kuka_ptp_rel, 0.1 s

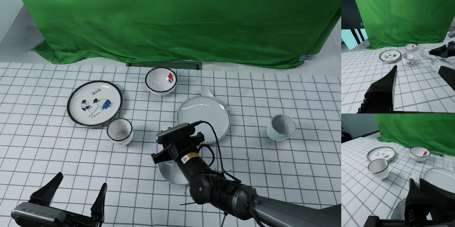R joints 58 116 -62 51 -34 -37, 346 93 96, 74 46 -49, 52 -86 -1, 16. L joints -7 0 2 3 16 0, 176 273 158, 96 -13 -25, -14 -99 -5, 99. Camera 85 63 676, 49 4 -87, 8 -100 0

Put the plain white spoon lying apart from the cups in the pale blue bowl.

R: PTP_REL {A1 -0.01, A2 1.38, A3 0.08, A4 -1.36, A5 -1.00, A6 1.80}
R: GRIP(0.0)
